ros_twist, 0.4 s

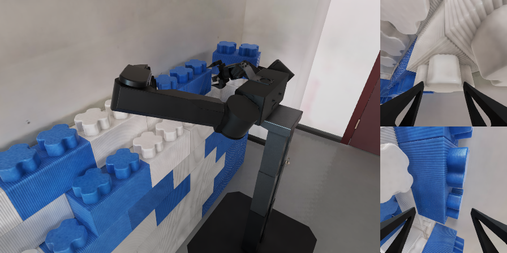R 368 -252 1090, 92 -2 -39, 39 -3 92, 99. L 504 136 1109, 39 -39 -83, 72 70 1, 70. Camera -274 885 1640, 47 -68 -56, -82 -57 0

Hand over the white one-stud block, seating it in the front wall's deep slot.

right_twist: {linear: {x: 0.000, y: 0.000, z: 0.000}, angular: {x: 0.00, y: 0.00, z: 0.00}}
right_gripper: {position: 0.099}
left_twist: {linear: {x: 0.007, y: -0.006, z: -0.043}, angular: {x: 0.00, y: 0.01, z: 0.00}}
left_gripper: {position: 0.071}
